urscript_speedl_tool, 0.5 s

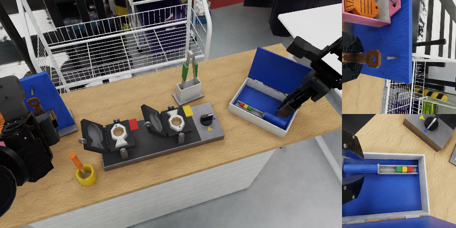R 334 669 465, -37 93 1, 55 21 81, 30. L -322 554 374, -33 60 73, 91 0 41, 16. Camera 835, 0 83 56, 100 0 0

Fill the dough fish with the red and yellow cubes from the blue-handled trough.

speedl(in_tool([-0.006, 0.006, 0.041, 0.00, 0.00, 0.00]), a=5) # right
rq_move(178) # right
speedl(in_tool([0.000, 0.000, 0.000, 0.00, 0.00, 0.00]), a=5) # left
rq_move(255) # left
